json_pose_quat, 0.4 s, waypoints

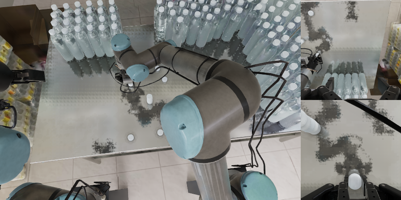R 558 94 26, 0 0 -100, 0 100 0, 28. L 373 363 413, 47 0 -88, 1 100 0, 87. Camera 55 27 866, 42 -3 -91, -11 -99 -2
{"right": {"position": [0.558, 0.094, 0.026], "rotation": [0.001, 0.001, -1.000, 0.001], "gripper": 0.028}, "left": {"position": [0.373, 0.363, 0.413], "rotation": [0.240, 0.005, 0.971, 0.000], "gripper": 0.087}}

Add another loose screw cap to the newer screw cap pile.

{"right": {"position": [0.496, 0.039, 0.084], "rotation": [0.002, 0.001, -1.000, 0.001], "gripper": 0.015}}
